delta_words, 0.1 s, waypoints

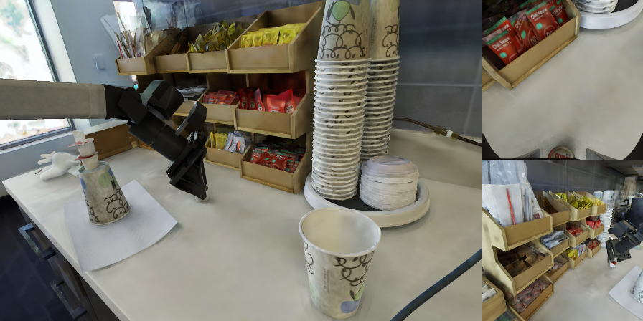R -118 289 537, 68 73 7, 9 1 -100, 55. Camera 320, -4 39 92, 100 10 0

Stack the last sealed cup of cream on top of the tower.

R left 2 down 5 away 3 ccw 2 tipleft 1 open 1
